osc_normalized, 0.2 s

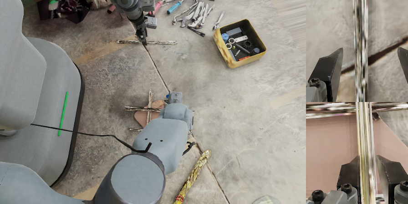R 423 39 49, 0 21 -98, 100 -2 0, 16. L 291 435 37, 22 0 -98, 5 -100 1, 49. Camera 366 -182 979, -2 31 -95, 100 7 0

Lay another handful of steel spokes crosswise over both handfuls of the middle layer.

[0.012, 0.001, -0.014, -0.004, -0.006, 0.013, 1.00, -0.005, 0.004, -0.020, 0.006, 0.012, 0.000, 0.01]
